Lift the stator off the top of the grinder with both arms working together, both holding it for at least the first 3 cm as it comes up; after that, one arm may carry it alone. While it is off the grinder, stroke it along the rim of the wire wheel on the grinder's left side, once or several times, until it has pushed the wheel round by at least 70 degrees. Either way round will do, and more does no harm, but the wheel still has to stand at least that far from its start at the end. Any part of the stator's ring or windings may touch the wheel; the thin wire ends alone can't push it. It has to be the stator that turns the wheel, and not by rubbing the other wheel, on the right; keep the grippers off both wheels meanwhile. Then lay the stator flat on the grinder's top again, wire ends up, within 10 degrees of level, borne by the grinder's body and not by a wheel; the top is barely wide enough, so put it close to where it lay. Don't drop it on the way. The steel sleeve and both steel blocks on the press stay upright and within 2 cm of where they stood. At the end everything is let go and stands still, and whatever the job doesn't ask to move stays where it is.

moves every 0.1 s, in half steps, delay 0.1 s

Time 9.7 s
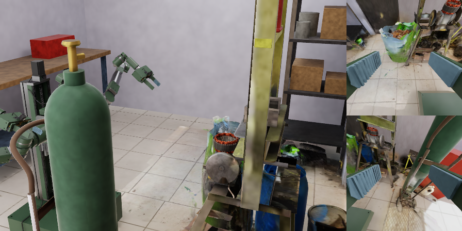C520 R350658619587537468475475406086e247680589 L475661823572564471462501407086e399643919 E500526

B519503502
B519503502
B519504503
B518504503
B518504503
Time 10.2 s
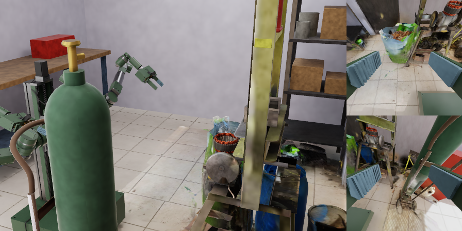C520 R357658618587537468476475406086e253680587 L480661822572564472463501407086e404643917 E500526

B518504502
B519504502
B519504502
B519504503
B519504503
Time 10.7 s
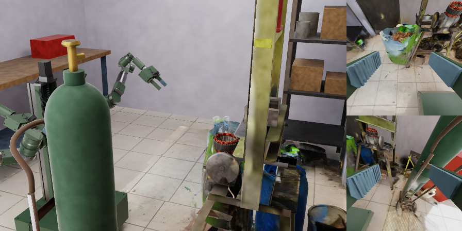C520 R363658617587537468477475406086e260680585 L486661822572564472463501407086e409643916 E500526

B519504503
B519503503
B519503502
B519503502
B518504502
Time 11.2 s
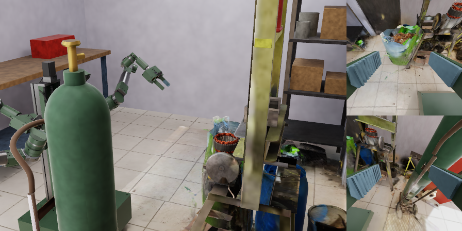C520 R370658615588537469477475406086e267680583 L491661821572564472464501407086e414643915 E500526

B518504503
B518504503
B519504503
B519504503
B519504502
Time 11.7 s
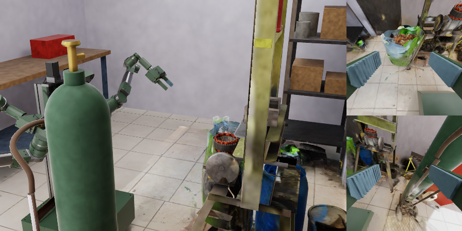C520 R377658614588537470478475406086e274680582 L496661821572564473464501407086e419643914 E500526

B519504502
B519504502
B519504503
B519504503
B519504503
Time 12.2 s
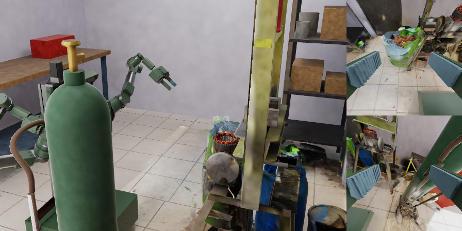C520 R383658613588537470478475406086e281680580 L502661820572564473465501406086e424643913 E500526

B519504502
B518504502
B518504502
B518503503
B519503503
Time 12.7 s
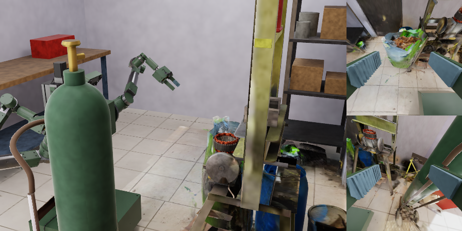C520 R390658612588537471479475405086e288680578 L507661820573564474465501406086e429643912 E500526

B519503503
B519504503
B519504502
B519504502
B519504502
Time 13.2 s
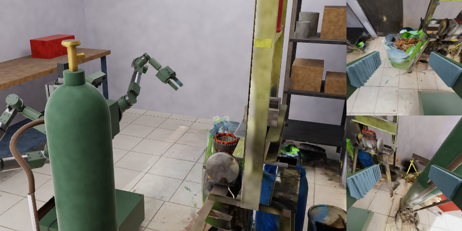C520 R397658611588537471479475405086e295680576 L513661819573564474466501406086e433643912 E500526

B519504502
B519504503
B519504503
B519504503
B519504503
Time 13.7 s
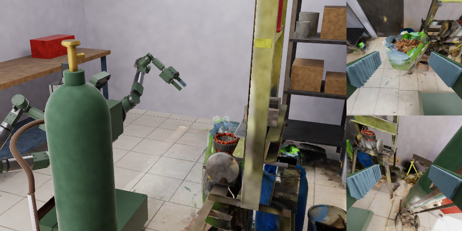C520 R404658610589537472480475405086e302680575 L518661819573564475466501406086e438643911 E500526

B518504502
B518504502
B518504502
B519503503
B519503503
